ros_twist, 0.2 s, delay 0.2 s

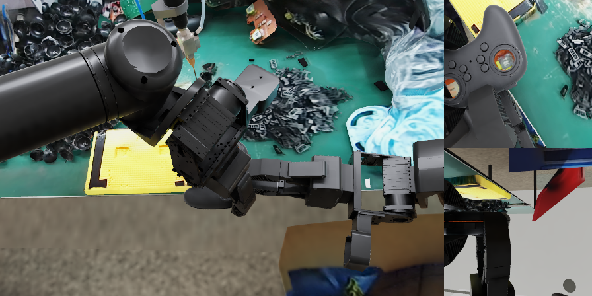R 451 -5 67, 9 100 0, 0 0 100, 31. L 422 38 58, 0 0 -100, -55 -83 0, 66. Camera 180 1 710, 44 5 -90, 2 -100 -4

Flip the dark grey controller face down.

right_twist: {linear: {x: -0.006, y: 0.003, z: -0.007}, angular: {x: 0.00, y: 0.00, z: 0.00}}
right_gripper: {position: 0.015}
left_twist: {linear: {x: -0.002, y: -0.003, z: 0.002}, angular: {x: 0.00, y: 0.00, z: 0.00}}
left_gripper: {position: 0.087}
